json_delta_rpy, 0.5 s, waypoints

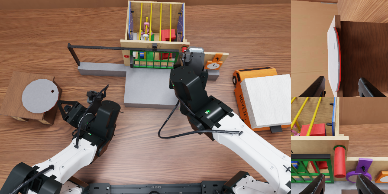R 376 -97 218, 90 -6 -44, -7 -100 1, 37. L 274 291 123, 59 78 -22, -7 -22 -97, 35. Camera 32 31 893, 33 0 -94, -2 -100 0

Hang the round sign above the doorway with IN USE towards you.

{"right": {"position": {"x": -0.5, "y": 0.4, "z": 0.9}, "rotation": {"roll": 0.3, "pitch": 0.2, "yaw": 0.0}, "grip": 0.41}, "left": {"position": {"x": 0.3, "y": 12.0, "z": 2.0}, "rotation": {"roll": 3.9, "pitch": 2.1, "yaw": 1.3}}}
